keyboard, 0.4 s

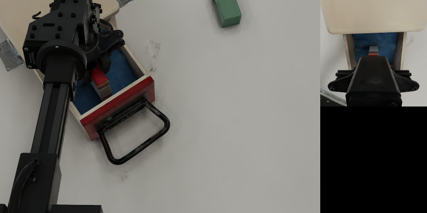R -90 657 252, 0 100 1, 84 -1 54, 17. Camera 766, 0 96 29, 100 0 0

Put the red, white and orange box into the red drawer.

> z23
